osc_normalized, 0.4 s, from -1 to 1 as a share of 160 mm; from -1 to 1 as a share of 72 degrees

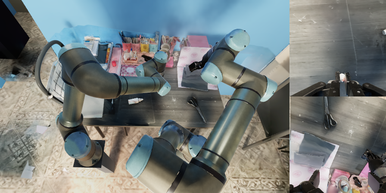R 377 -308 365, 38 7 -92, -27 96 -3, 88. L 463 -107 48, 0 0 -100, 8 100 0, 12. Camera -184 -14 996, 51 -1 -86, 2 -100 2

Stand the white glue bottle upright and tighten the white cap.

[-0.006, 0.526, -0.417, -0.023, 0.055, 0.329, -0.85, -0.149, 0.519, 0.332, 0.002, 0.000, -0.304, 0.99]
